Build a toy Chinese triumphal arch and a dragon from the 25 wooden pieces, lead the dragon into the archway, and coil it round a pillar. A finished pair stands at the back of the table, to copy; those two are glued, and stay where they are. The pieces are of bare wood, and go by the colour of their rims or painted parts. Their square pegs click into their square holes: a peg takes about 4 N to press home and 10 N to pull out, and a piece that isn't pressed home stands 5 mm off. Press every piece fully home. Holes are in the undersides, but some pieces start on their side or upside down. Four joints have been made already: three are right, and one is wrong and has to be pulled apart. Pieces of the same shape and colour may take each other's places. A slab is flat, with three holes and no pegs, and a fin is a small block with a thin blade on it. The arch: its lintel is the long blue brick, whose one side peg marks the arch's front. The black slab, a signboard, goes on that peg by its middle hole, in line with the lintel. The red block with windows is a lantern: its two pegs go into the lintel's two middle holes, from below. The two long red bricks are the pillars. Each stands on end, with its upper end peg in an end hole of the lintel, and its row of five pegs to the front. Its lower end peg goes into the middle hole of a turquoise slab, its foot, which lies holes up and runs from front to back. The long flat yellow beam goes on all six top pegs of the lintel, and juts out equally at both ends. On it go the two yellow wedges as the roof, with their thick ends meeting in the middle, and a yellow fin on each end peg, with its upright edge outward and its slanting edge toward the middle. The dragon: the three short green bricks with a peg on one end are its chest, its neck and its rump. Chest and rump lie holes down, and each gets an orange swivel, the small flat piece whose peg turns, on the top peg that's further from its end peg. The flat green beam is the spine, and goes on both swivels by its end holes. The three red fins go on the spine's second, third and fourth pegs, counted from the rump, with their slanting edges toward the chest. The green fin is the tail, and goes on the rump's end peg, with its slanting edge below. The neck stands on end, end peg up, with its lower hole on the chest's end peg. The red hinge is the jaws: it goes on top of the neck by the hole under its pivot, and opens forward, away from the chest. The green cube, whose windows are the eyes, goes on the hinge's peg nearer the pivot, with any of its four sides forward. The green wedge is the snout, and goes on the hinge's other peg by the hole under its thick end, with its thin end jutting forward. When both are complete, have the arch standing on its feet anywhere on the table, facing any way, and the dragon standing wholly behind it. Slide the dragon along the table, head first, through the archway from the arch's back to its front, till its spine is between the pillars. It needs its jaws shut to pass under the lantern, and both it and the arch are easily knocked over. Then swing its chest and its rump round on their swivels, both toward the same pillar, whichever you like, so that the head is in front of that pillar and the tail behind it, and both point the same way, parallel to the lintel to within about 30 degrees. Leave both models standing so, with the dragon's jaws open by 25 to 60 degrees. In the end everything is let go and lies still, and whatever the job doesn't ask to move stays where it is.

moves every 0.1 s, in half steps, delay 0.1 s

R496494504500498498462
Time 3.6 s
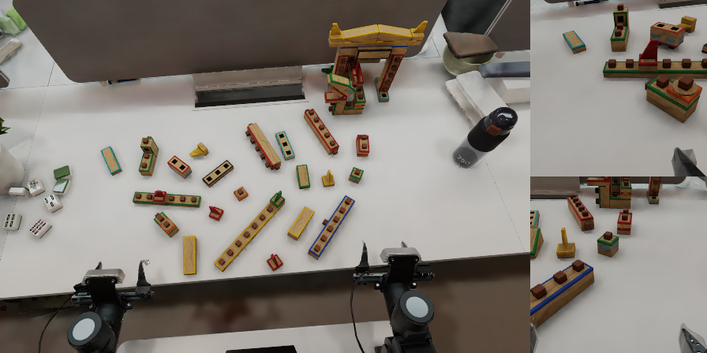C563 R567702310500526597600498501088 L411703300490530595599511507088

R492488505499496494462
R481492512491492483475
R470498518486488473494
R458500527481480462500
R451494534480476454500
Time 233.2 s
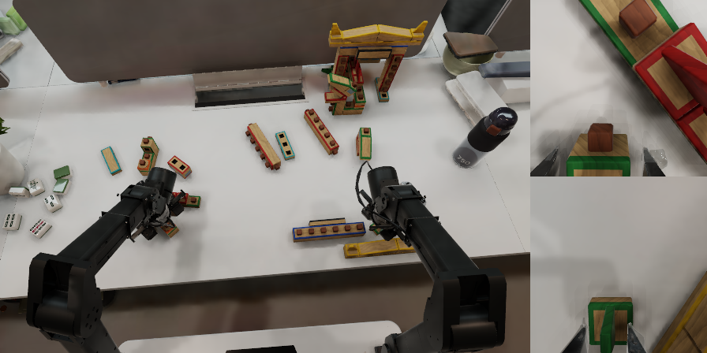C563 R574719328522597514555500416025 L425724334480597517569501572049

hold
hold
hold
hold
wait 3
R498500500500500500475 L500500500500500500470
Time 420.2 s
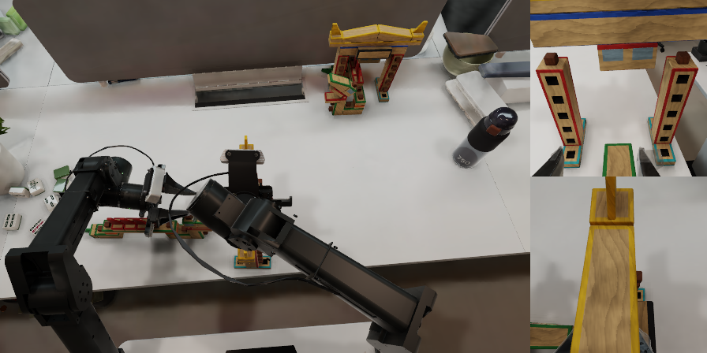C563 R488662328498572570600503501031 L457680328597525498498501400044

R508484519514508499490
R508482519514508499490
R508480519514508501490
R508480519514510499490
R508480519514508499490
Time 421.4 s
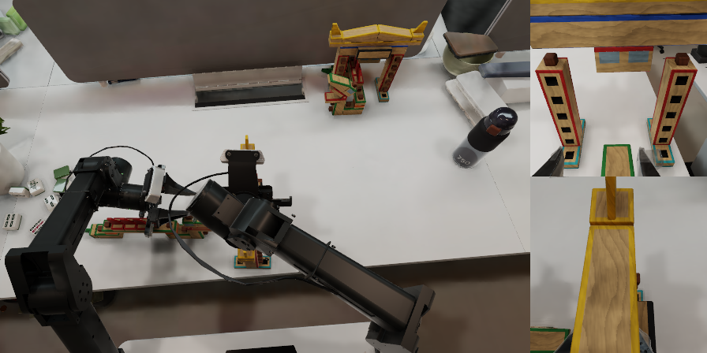C563 R488664330500571571600501499031 L457680328597525498498500400044

R510488523516510499490
R510484521516510499490
R510478521516508499490
R510476521516508499490
R510476521516510499490
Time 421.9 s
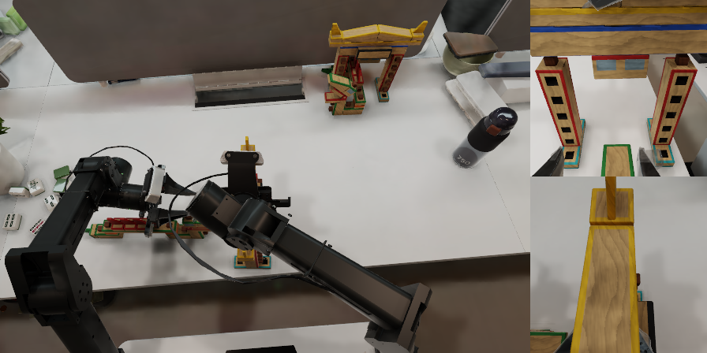C563 R488666330500571571600500499031 L457680328597525498498500400044

R510478519516510499490
R512478519516510499490
R512478519516508499490
R510478519516508499490
R510476519516510499490
R510474519516510499490
R512474519516508499490
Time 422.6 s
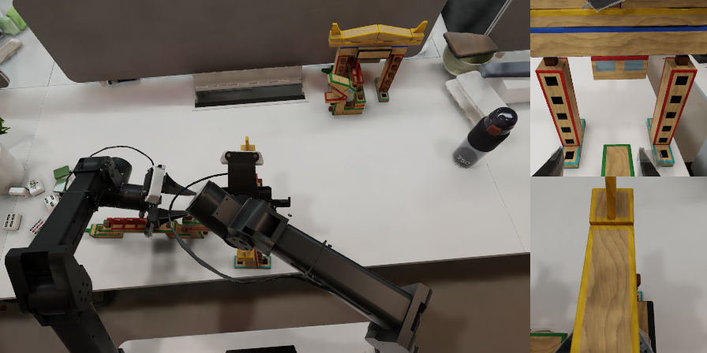C563 R488665330500571571600501499031 L457680328597525498498500400044

R512478519516508499490
R510480519516508499490
R510476519516510499490
R512474519516510499490
R512474519516508499490
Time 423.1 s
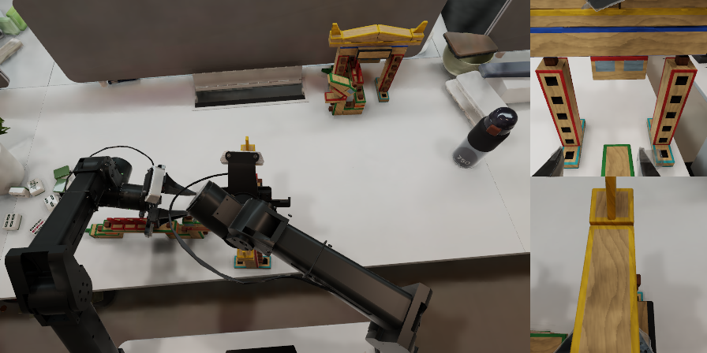C563 R488666330500570571600501499031 L457680328597525498498500400044

R513478517514508499490
R510478519514508499490
R512478519516510499490
R512480519516510499490
R512480519516510499490
R512478519516510499490
R512476519516510499490
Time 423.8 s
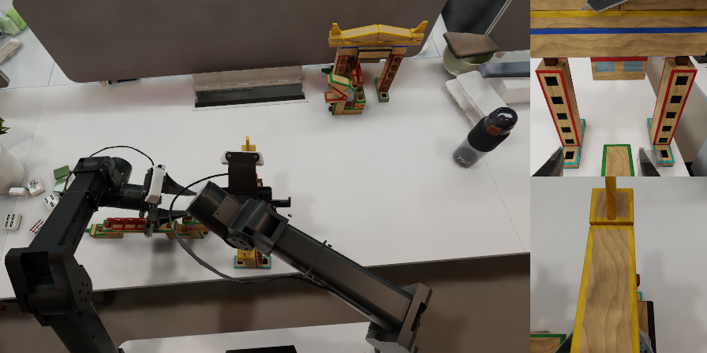C563 R488666330501571571600500499031 L457680328597525498498500400044

R512476519516510499490
R512476519516510499490
R512476519516510499490
R512476519516510499490
R509480517514508499490
R507486511510504501490
R505490506506502501490
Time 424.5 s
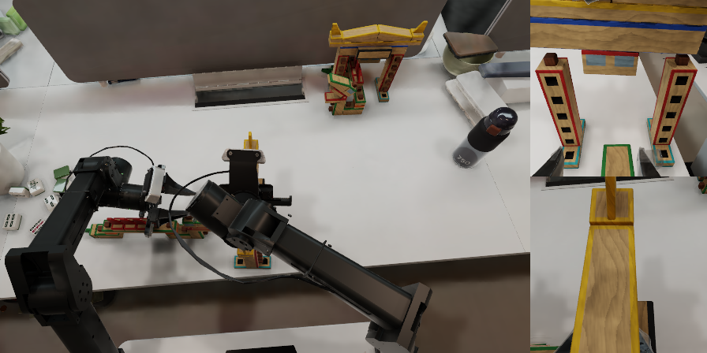C563 R489664332503566575600501495031 L457680328597525498498500400044

R504492504
R504494504
R504496504
R504494504
R504494504
R504494504
R504494504
R504496502
R504494502
R504494504
R504494504
R500500498498500498490
R499506492494498498490
R497510492494498498490
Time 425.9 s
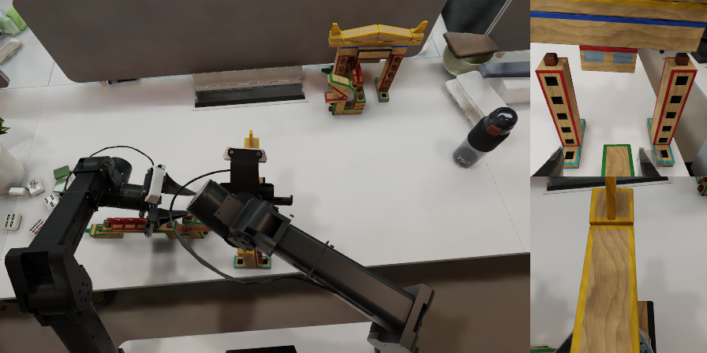C563 R489663332503566575600501495032 L457680328597525498498500400044

R497514494
R496510498
R498506500
R498506500
R498506500
R498506500
R498506500
R498506500
R498506500
R498504500
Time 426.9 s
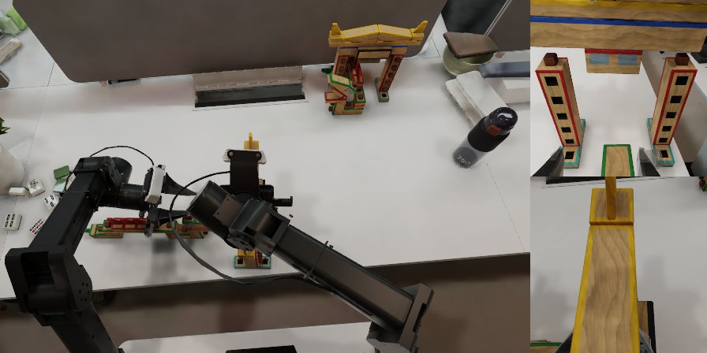C563 R489664331503568573600500496032 L457680328597525498498500400044

hold
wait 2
R496504500498498500490
R494506498
R494506498
R496506498
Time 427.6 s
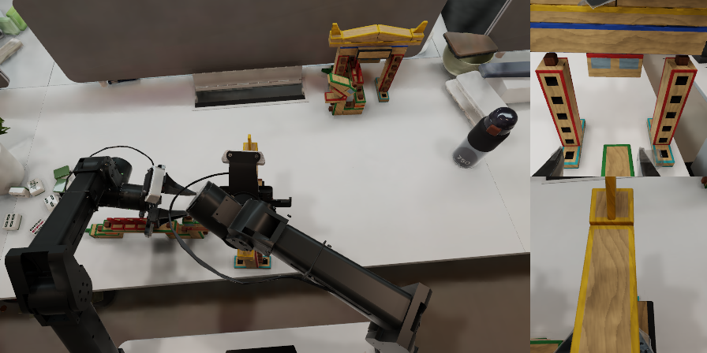C563 R488665331502569573600500497032 L457680328597525498498500400044

R500504500
hold
hold
hold
R500502500498498502490
R502504500
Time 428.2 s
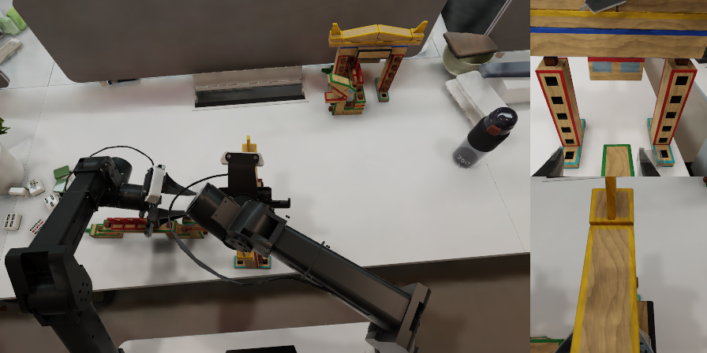C563 R488667331502569572600500497032 L457680328597525498498500400044

R500506500
R502504500
R502508500
R500512500
R500512500
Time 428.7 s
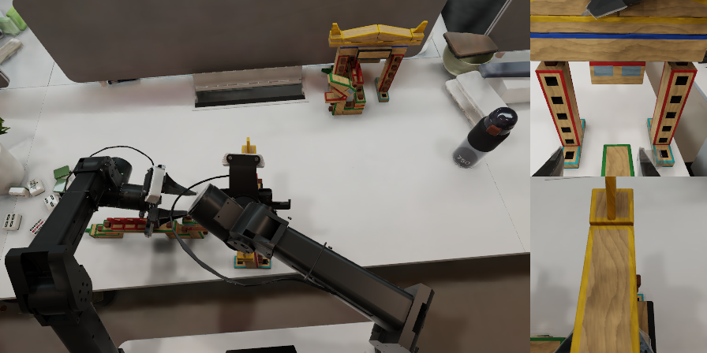C563 R488668331500569572600502498032 L457680328597525498498500400044

R502510500
R502510500
R502510498
R500510498
R500510498
R502510500
R502510500
R502510498
R500510498
R500510498
R502510500
R502510500
R500498500498500498490
R500488502500500500490
R504464500
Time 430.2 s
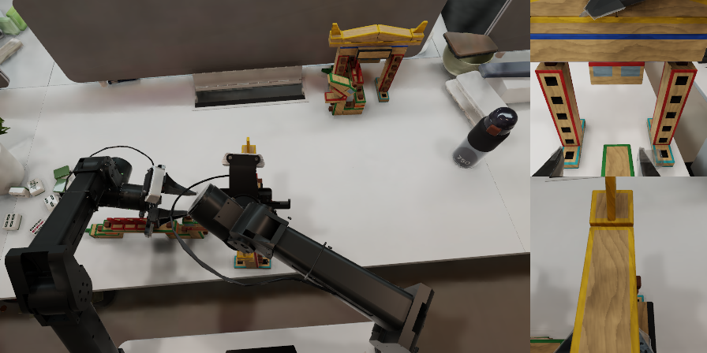C563 R488667331501569573600502498032 L457680328597525498498500400044

R506444499502500498490
R506454497
R508474497
R506506499499500494490
R504526500
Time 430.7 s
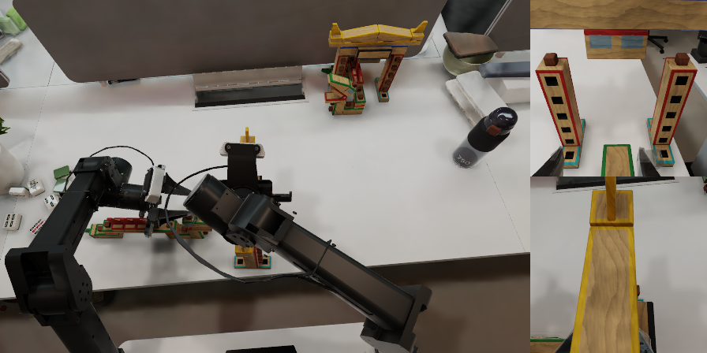C563 R488659331500569573600502498032 L457680328597525498498500400044

R504520502
hold
R502486502
R504490500
R504492500
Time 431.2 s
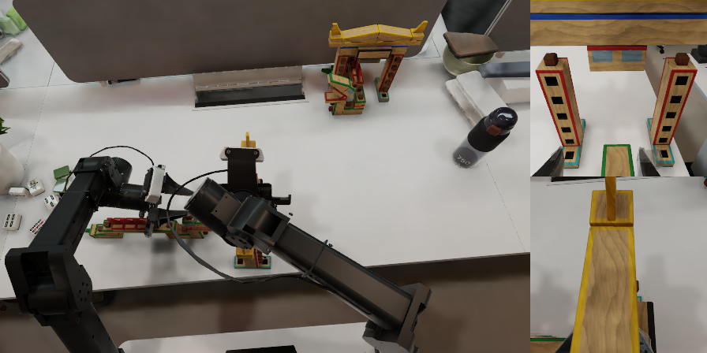C563 R488663331501569572600501498032 L457680328597525498498500400044

R504492500
R504492500
R504492500
R504492500
R504494502
R502494502
R502494500
R502496500
R504496502
R504494502
R504494502
R502494500
R502496500
R502496500
R502502500
R502508500
R502508500
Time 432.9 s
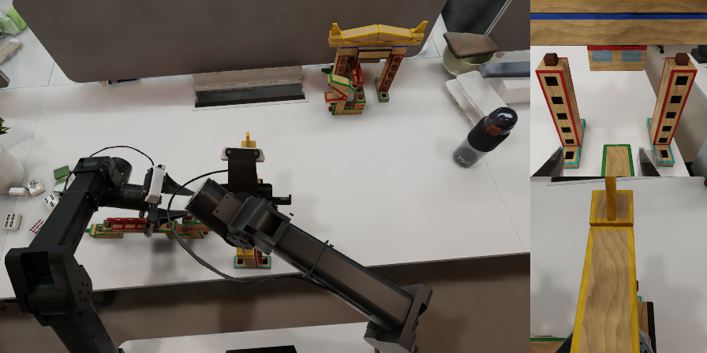C563 R488663331501569572600501498032 L457680328597525498498500400044

R500504500
hold
R502496500
R502496500
R502494502
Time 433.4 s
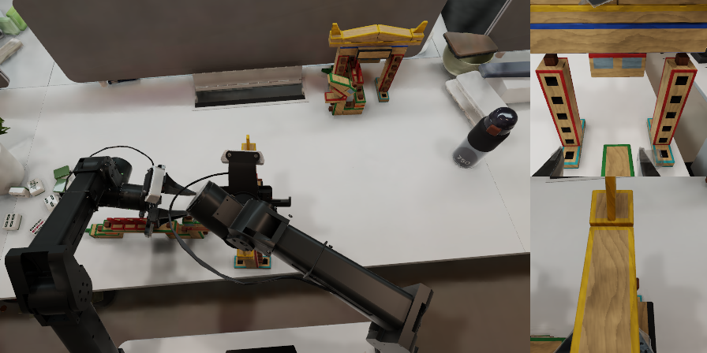C563 R488665331501569572600501498032 L457680328597525498498500400044

R502494502
R502494500
R502494500
R502496502
R502494502
R502494502
R502496500
R502494500
R502494502
R502498500
R502502500
R502502500
R502500500
R502496500
R502494500
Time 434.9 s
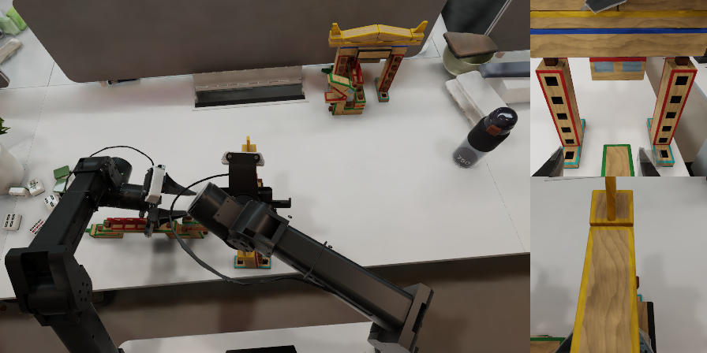C563 R488666331501569572600501498032 L457680328597525498498500400044

R502494500
R502494500
R502494500
R502494500
R502494502
R502494502
R502496502
R502496502
R502496502
R502496502
R502496500
R504496500
R504498502504502498490
R504498502
R504498502
R502496502
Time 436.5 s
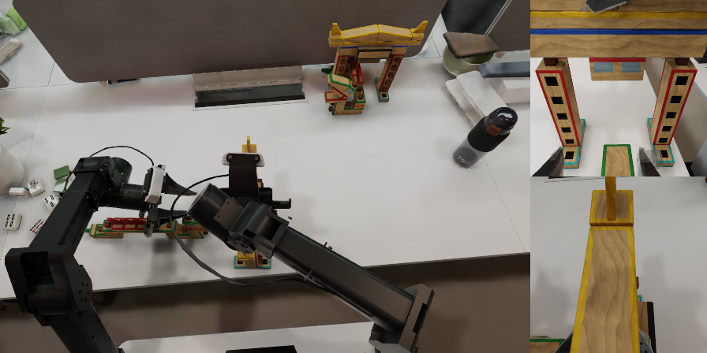C563 R488667331501569573600501498032 L457680328597525498498500400044

R502494502
R502494502
R502494502
R502494502
R502496500
hold
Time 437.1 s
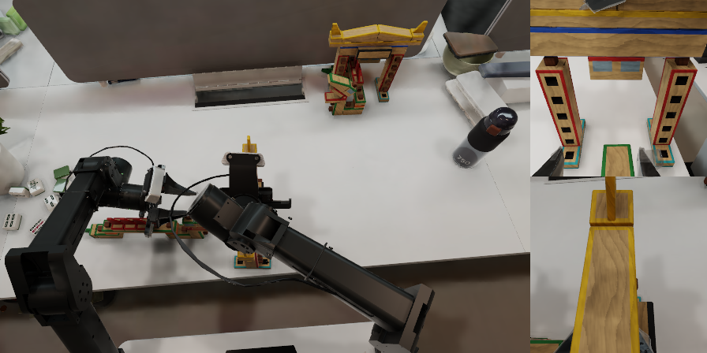C563 R488666331502568573600500497032 L457680328597525498498500400044

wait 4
R502502500
R502504500
R500506500
R498508502
R498510502
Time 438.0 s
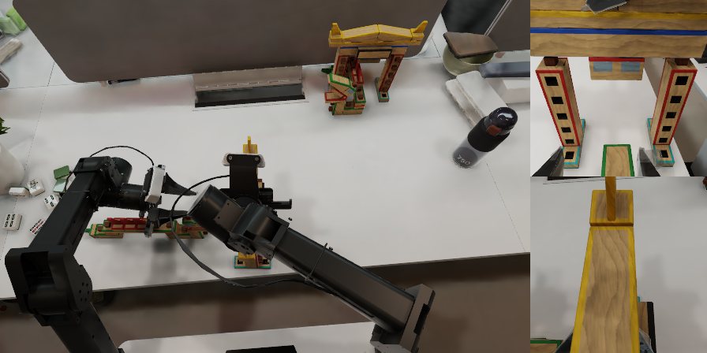C563 R489667331502568573600500497032 L457680328597525498498500400044

R500510500
R500510500
R500508500
R500506502
R502504502
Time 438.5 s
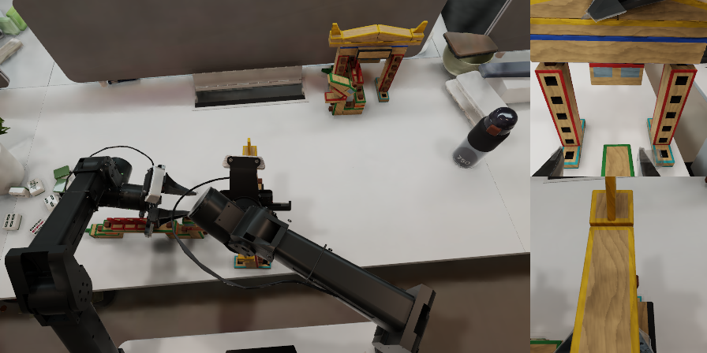C563 R488668330501568574600501497032 L457680328597525498498500400044

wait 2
R500522498494498498490
R498540496490498495490
R497548490487496493490
R495556486481494490490
R495560484479492490490
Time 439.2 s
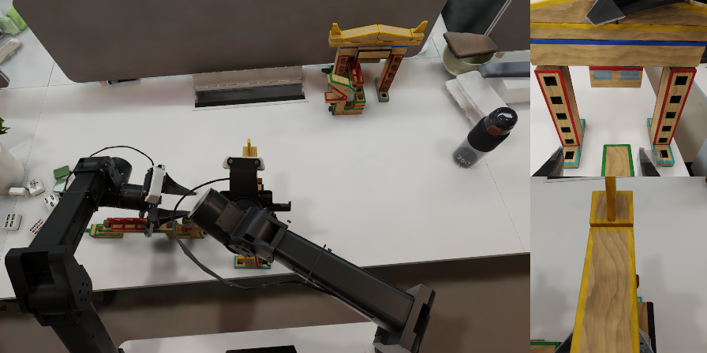C563 R488669331502567574600500497032 L457680328597525498498500400044

R494566481477492490490
R494564479477492490490
R494558479479492492490
R497538486484496495490
R499518490490498497490
R501510494494498499490
